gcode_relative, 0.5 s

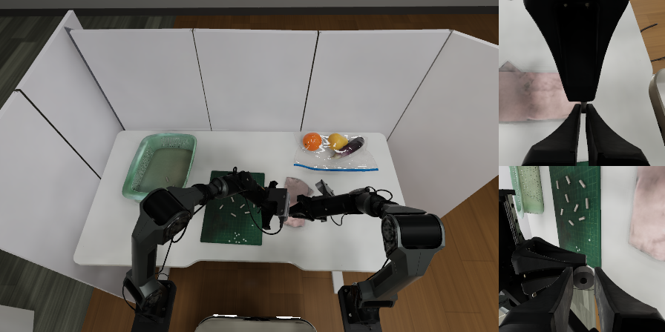R 255 -118 120, 9 80 -60, -8 -59 -80, 21. L 256 -86 107, -8 -62 -78, -99 17 -3, 5. Camera -131 -2 993, 54 3 -84, 3 -100 -2

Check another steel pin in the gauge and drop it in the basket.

T1 G91 G1 X0.5 Y-0.4 Z-0.2 A0.0 B0.0 C0.0 S0.0
T2 G91 G1 X16.0 Y64.3 Z-0.4 A5.9 B-1.8 C-3.3 S0.0
